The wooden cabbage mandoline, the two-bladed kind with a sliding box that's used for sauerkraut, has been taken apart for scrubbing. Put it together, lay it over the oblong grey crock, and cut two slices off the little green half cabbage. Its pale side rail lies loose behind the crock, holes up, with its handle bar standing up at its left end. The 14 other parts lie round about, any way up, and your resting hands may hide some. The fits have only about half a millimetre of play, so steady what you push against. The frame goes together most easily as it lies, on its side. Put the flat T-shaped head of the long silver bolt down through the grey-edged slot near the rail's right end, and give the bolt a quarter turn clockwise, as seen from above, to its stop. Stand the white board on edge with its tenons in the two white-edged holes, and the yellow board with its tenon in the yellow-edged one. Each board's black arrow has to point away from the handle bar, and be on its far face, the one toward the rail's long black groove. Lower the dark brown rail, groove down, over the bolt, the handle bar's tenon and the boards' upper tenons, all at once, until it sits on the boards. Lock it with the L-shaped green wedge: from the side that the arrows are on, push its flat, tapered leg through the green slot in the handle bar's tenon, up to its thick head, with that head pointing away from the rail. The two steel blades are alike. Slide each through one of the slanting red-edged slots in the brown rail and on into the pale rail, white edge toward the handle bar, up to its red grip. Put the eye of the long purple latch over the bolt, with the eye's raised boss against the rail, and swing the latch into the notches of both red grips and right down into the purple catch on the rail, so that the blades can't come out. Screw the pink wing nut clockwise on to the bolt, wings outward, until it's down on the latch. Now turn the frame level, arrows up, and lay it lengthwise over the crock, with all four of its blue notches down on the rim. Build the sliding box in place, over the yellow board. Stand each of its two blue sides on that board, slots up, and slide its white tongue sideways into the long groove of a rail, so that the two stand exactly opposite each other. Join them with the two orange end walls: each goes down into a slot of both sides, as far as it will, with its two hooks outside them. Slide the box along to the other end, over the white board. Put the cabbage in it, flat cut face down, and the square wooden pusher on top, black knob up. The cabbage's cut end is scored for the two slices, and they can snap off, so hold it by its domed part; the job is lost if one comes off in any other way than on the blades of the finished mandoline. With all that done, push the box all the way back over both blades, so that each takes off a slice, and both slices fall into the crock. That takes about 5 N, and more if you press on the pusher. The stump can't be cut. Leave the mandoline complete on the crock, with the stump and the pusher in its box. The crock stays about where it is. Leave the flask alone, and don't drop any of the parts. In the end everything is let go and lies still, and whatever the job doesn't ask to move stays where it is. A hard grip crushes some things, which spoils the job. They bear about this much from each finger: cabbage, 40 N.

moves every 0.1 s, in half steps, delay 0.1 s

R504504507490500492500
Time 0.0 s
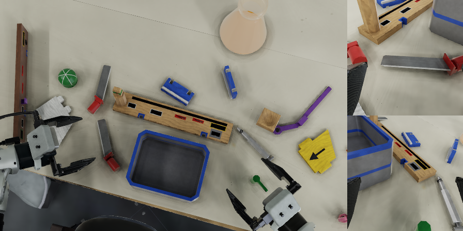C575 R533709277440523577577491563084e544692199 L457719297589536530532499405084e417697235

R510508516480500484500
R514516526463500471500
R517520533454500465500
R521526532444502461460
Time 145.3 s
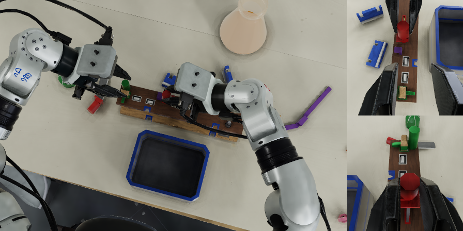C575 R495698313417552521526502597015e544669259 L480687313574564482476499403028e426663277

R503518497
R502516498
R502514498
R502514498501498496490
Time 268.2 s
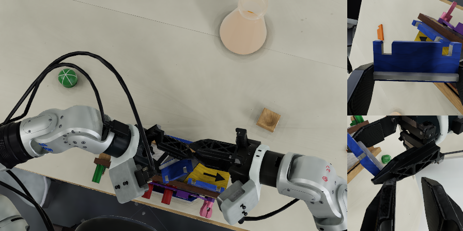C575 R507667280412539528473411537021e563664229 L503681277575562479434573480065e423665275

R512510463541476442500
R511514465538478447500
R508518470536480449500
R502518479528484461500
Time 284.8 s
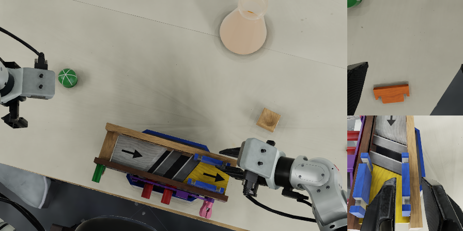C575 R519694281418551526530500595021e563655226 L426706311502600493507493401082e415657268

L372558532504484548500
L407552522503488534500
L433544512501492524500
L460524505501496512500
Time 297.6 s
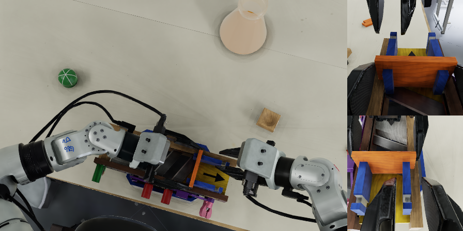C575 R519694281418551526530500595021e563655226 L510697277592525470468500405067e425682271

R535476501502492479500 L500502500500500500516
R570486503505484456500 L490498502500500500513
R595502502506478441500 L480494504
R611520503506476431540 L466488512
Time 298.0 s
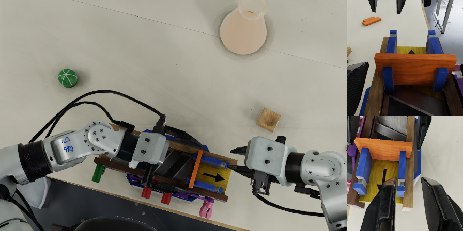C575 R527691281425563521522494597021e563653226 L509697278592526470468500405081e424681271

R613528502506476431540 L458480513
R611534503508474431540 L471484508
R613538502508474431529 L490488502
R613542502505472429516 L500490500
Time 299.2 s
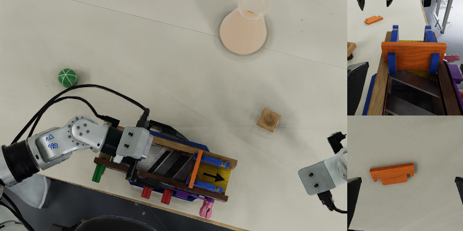C575 R585712283526594521459491591083e562657232 L503695279592525470468500405081e420679269

R565544506503488465500
R538524504500494482500
R519510502500498490500
R510502498
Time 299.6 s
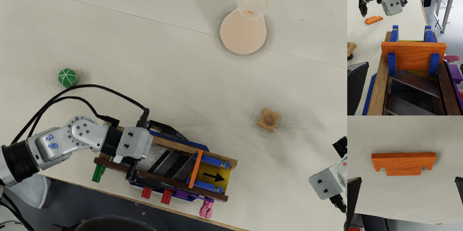C575 R594719284541588525452497588083e562661233 L503695279592525470468500405081e420679269

hold
hold
hold
hold
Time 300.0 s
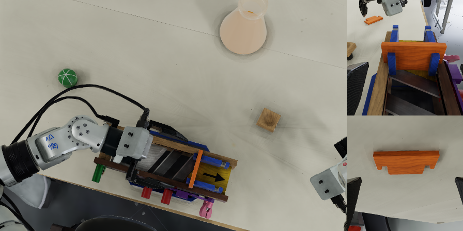C575 R595719284542587525452498588083e562661233 L503695279592525470468500405081e420679269

hold
hold
hold
R505510505498500500500
R510522508
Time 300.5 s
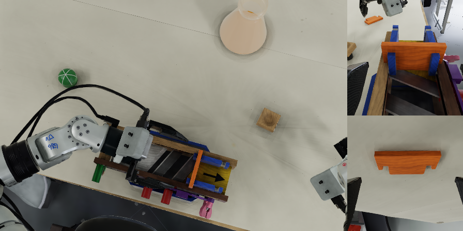C575 R595720284542587525452498587083e562661234 L503695279592525470468500405081e420679269

R514526507
R517520504498500500500
R515516503
R511508502
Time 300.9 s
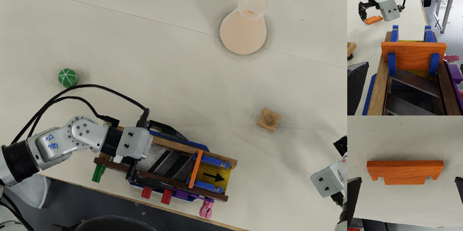C575 R596724286541588524451499587083e561665237 L503695279592525470468500405081e420679269

R508508500
R507510503
R507510503
R509508502
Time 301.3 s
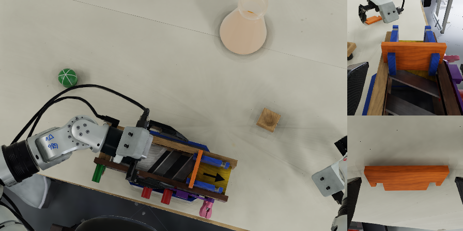C575 R598727286541588524451499587083e559666240 L503695279592525470468500405081e420679269

R509508502
R506506501498500498460
R502504498498500500460
R496504499498498500460
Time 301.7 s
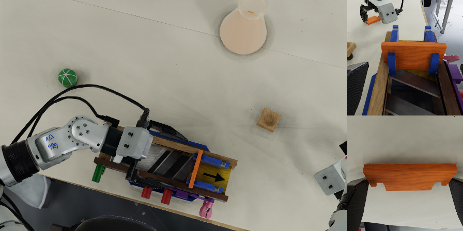C575 R600727287543587524452499588068e559667242 L503695279592525470468500405081e420679269

R494504499498498502460
R494504499498498502460
R496504499498498502460
R496504499
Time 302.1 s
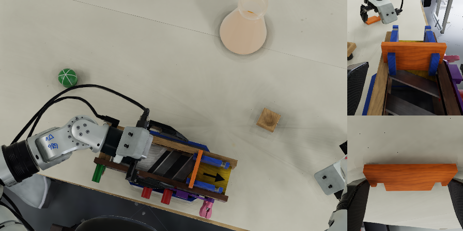C575 R599727287543587524452499588067e558667242 L503695279592525470468500405081e420679269

R496504499
R496504499
R498504498
R498502498
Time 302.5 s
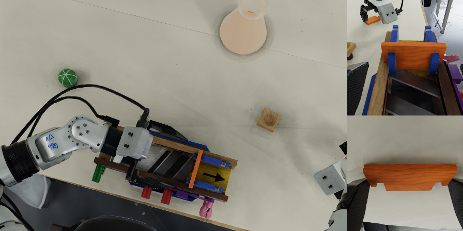C575 R599727287543587524452499588067e558667242 L503695279592525470468500405081e420679269

hold
R498502498
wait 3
R498490498
R498478498
R504460499493514497490
R515442501490530492490
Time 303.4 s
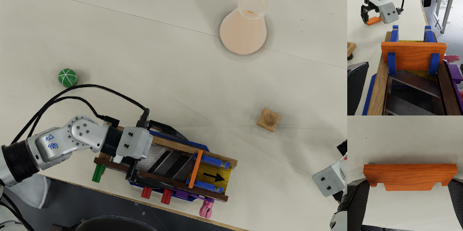C575 R598727286540589522450501587067e559666241 L503695279592525470468500405081e420679269

R492424512498552500490
R459420517506566509490
R421422523523568522490
R401422525537566529490
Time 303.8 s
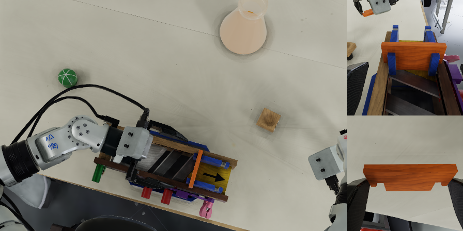C575 R593716287543590507476504597067e559663243 L503695279592525470468500405082e420679269

R387428518543560538490
R377430516544556544490
R375426507542550550490
R373424499539546557490
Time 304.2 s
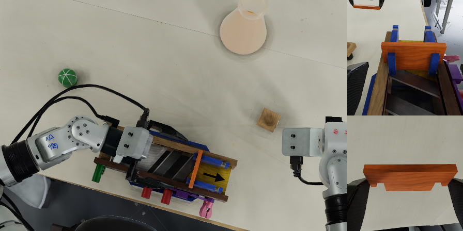C575 R574706289526596514511482598067e561660237 L503695279592525470468500405082e420679269

R372422487534538564490
R369424481529532567490
R369424473522520571490
R370426467518512574490
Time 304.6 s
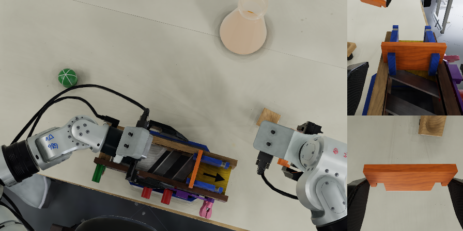C575 R551696285493596528539477589067e563657230 L503695279592525470468500405081e420679269

R377430459515500577490
R380432456512492575490
R397444459512480573490e502512453
R408452463515472570490e502534461
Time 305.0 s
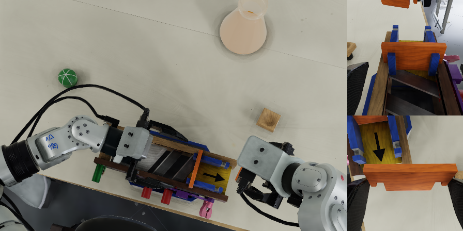C575 R530689276451582529547496588067e563658223 L503695279592525470468500405081e420679269

R441480484521472561490
R468500505527474551490
R497514515522484528490
R511520514515492513490
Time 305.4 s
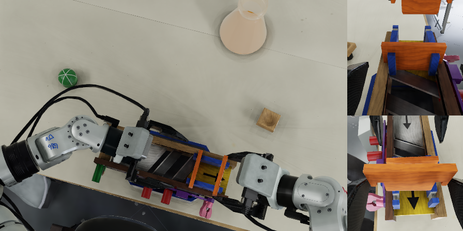C575 R519687273420554526532503595067e563668218 L503695279592525470468500405081e420679269

R510512506507496503490
R507504503
R506500501
R506498501
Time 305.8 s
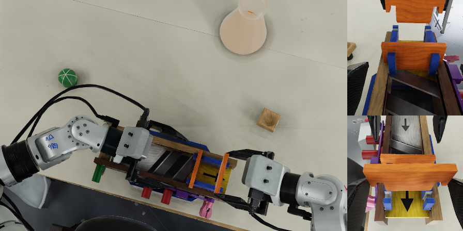C575 R520690274417549526529500596067e562672218 L503695279592525470468500405082e420679269

R505498503
R504498501
R504498501
R502496502
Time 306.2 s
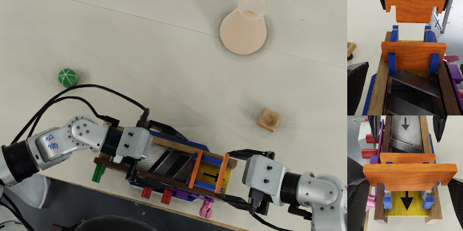C575 R520690274417549526529499596067e562672218 L503695279592525470468500405082e420679269

hold
hold
hold
hold
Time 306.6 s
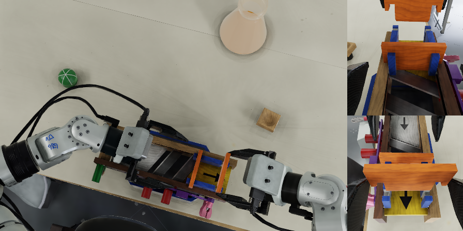C575 R521690275417550526530499595067e562672218 L503695279592525470468500405082e420679269

R498504500
R498508500
R498514500498500500490
R498516500
R498514500
R500512500
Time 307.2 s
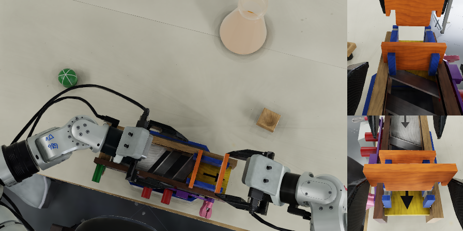C575 R520691274417550526530500595067e562673218 L503695279592525470468500405082e420679269

R500510500
R502508498
R503508497e502490498
R503508497e503488497
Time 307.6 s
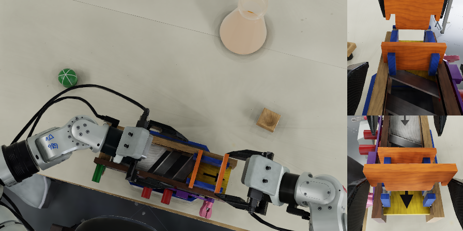C575 R520692275417550526530500595067e562673218 L503695279592525470468500405082e420679269

R502506500
R498508498
R500506498
hold
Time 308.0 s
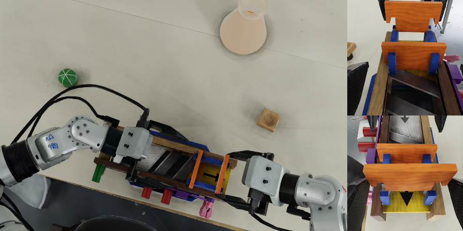C575 R521694274417550526530500595067e562673217 L503695279592525470468500405082e420679269

hold
hold
R500504498491500504490
R500504498483500506490
R500504500479500507490
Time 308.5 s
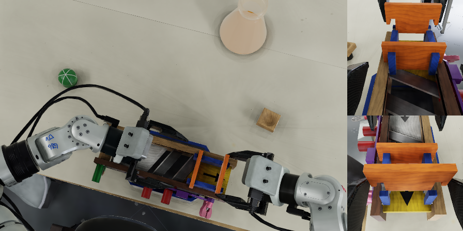C575 R521694275417550525530502595067e562673218 L503695279592525470468500405082e420679269

R500506500477500507490
R502508502487500505490
R501506504495500503490
R500506502506500499490
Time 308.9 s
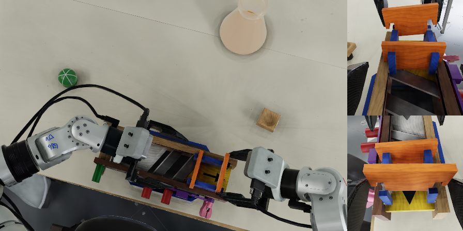C575 R521695275415549520530513595067e562672220 L503695279592525470468500405082e420679269

R498506502513500495490e502494491
R498506500517500494490e501494485
R498502500519498494490
R498500500514500497490
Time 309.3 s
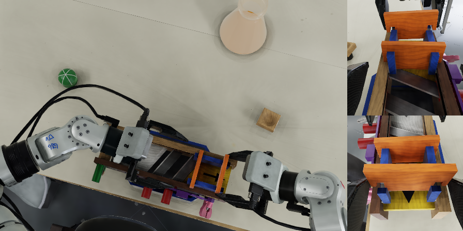C575 R521697275416549523530507595067e562672219 L503695279592525470468500405082e420679269

R500496502510498498490
hold
hold
hold
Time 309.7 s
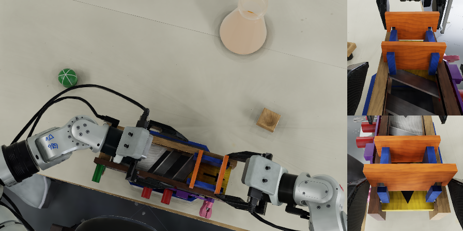C575 R521697275416549525529503596067e562672218 L503695279592525470468500405082e420679269

hold
R500502500
R498506500
R498510500
R498514500
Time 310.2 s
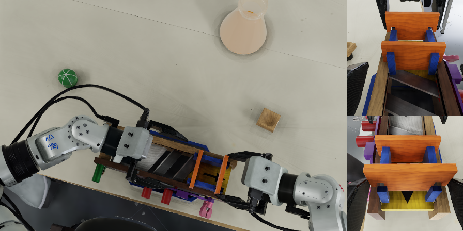C575 R521697275416549525529501596067e562673218 L503695279592525470468500405082e420679269

R500516498
R499516496
R500516498
R500516498
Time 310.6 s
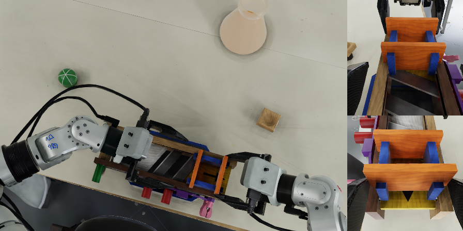C575 R521699275417549525529501596067e561674218 L503695279592525470468500405082e420679269

R500512498
R498506498
R498506498
R498504498
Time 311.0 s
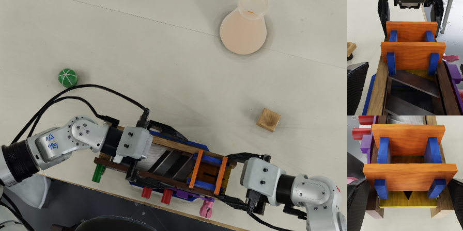C575 R521700275417549525529501596067e561674218 L503695279592525470468501405082e420679269

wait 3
R492502502 L508482507492492500500
R487500505 L515466511485484497500
R469500509 L504436530471470488500
R457500511 L489420543462458477500
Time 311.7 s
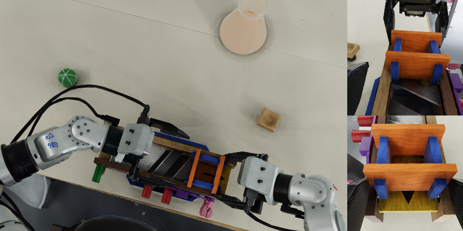C575 R519700275416549525529501596067e561675219 L505692281594522474475495403082e419678269

R448502513 L455416559459454470500
R448502513 L430420564462456465500
R448502513 L407430571468458464500
R448502513 L396438569472462465500
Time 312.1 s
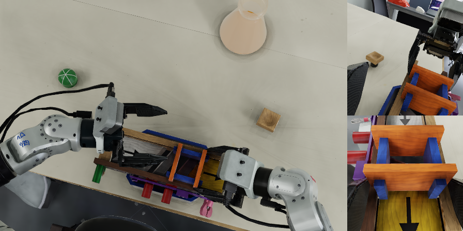C575 R510700278416548525529501596067e560677223 L495681291600505499500473404082e413673263

R446504514 L389450571476464473500
R446504514 L383460572479466478500
R448504513 L378472569485468487500e484466463
R448504513 L373482566489468494500e489474470
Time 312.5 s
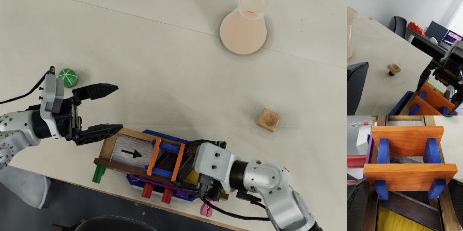C575 R500700281416548525529502596067e558681230 L476675302598494520515456411082e407664254

R448506513 L375496558501466514500
R448504515 L381508548511466530500
R457504511 L417518530524470546500
R467504509 L447520518534474552500
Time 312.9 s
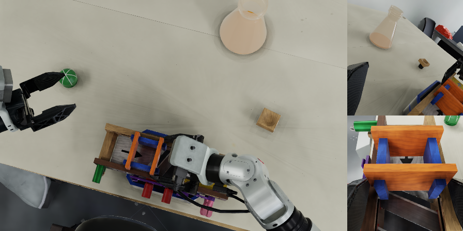C575 R491700284416548524529502596067e554683237 L454681310591507540539455419082e405657249

R477504507 L484508503542484554500
R481502506503500497490 L502502498542490554500
R491500504 L507516492529492547500
R496500501 L507514492522494536500
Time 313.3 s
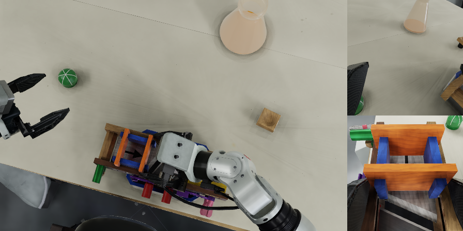C575 R487700285416549525529502596067e552685240 L449685310581525553557486419082e403658242

L502508498513496522500
L496504501504498511500
L495502503
L494504501
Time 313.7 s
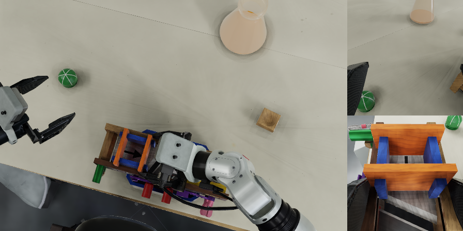C575 R487700285417549525529501596067e552685240 L451686309577531555558499419082e403658240

L494504501
L494504501
L494502501
L494502501
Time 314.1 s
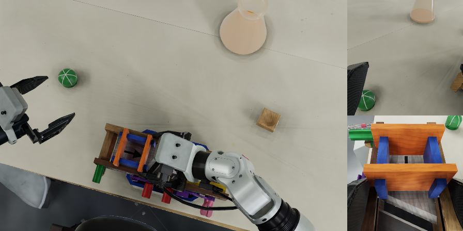C575 R487700285417549525529500596067e552685241 L451686309577531555559499419082e403658240

L496502501
hold
R498500500500500500516 L481506516509506494500
R498500500500500500516 L464510532518512488500
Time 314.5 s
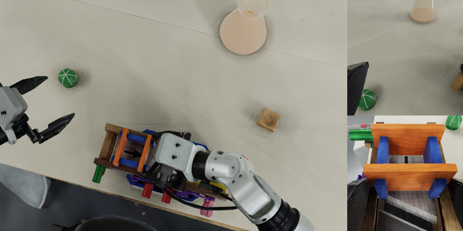C575 R487700285417549525529500596067e552685241 L450686310578531555558500419082e403659240

R507494496498500500513 L423534541514508491472
R517486492 L387564537503500497472
R532478489 L391612528474486512485
R540474485 L414642521453482527500
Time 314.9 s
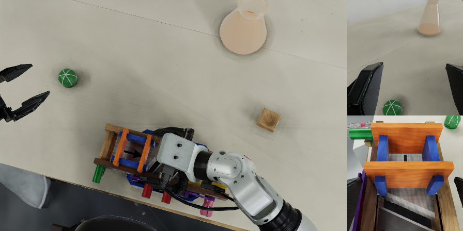C575 R488700285417550526530500596081e552684240 L439688318581518555555505417055e404664248

R527480490 L469628517445474539500
R511486496 L507606523446468542500
R502494498 L535584519452466543500
R502496498 L540566522462464541500
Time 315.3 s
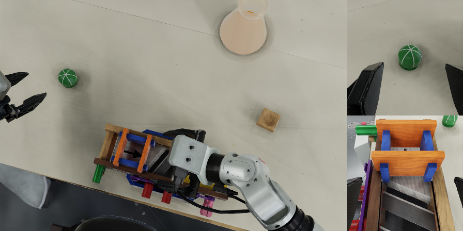C575 R492697283417550525529500596081e555682238 L434708323565549558568494427054e406668252

R504498499 L526552515471468537500
R504498499 L518540508478476529500
L506526501485486517500
L500514498493494508500
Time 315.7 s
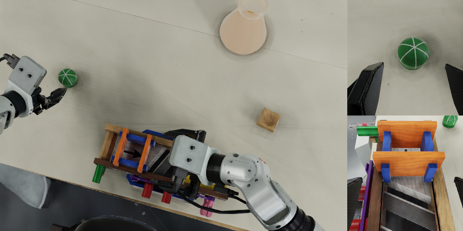C575 R492697283417550525529501596081e555682237 L440716326544569558581498441054e408669257

hold
L502496500
L502494502
L502494502
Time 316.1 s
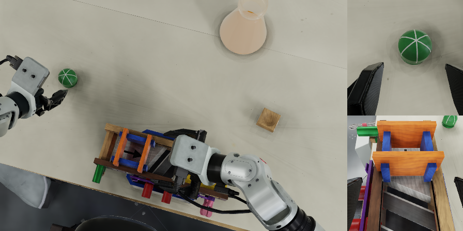C575 R493697283417549525529501596081e555682237 L439718326541571557582498443054e409669258

L500494502
L500494502
L502496502
hold
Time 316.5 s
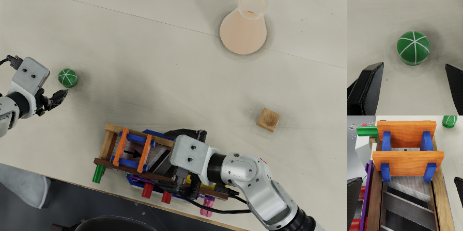C575 R493697283417549525530501596081e555682237 L440717326542571557582498442054e409669258

hold
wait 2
L504508507
L509518514
L505516513
